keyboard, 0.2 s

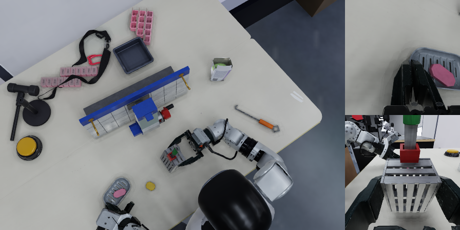R 12 1053 188, -84 -3 -54, -54 1 84, 60. L -205 1123 39, -62 55 56, 51 -25 82, 3. Camera 1139, 0 96 29, 100 0 0

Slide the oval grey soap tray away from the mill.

R> x41 L> x3
